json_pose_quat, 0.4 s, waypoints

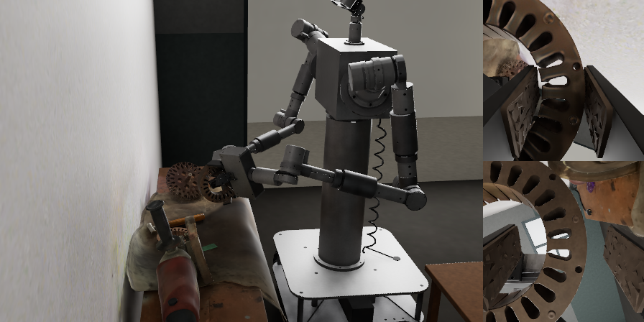R 402 189 202, 14 98 -14, -33 -8 -94, 60. L 431 220 296, 62 -77 -16, 34 8 94, 29. Camera 508 1774 888, -10 -93 -34, -99 10 0
{"right": {"position": [0.402, 0.189, 0.202], "rotation": [0.654, -0.734, 0.175, 0.058], "gripper": 0.060}, "left": {"position": [0.431, 0.220, 0.296], "rotation": [0.637, 0.669, 0.364, 0.118], "gripper": 0.029}}

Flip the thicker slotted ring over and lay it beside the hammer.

{"right": {"position": [0.401, 0.194, 0.202], "rotation": [0.652, -0.735, 0.176, 0.058]}, "left": {"gripper": 0.000}}
